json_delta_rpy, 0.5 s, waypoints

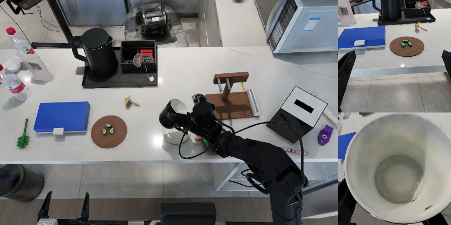R 416 12 148, 62 62 -48, 22 -73 -65, 87. L 119 327 187, 100 -1 -1, -1 -100 -4, 101. Camera 2 28 918, 48 1 -88, 1 -100 0

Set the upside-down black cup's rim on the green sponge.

{"right": {"position": {"x": 5.0, "y": -2.3, "z": 35.6}, "rotation": {"roll": 19.2, "pitch": 10.1, "yaw": -0.1}, "grip": 0.45}}
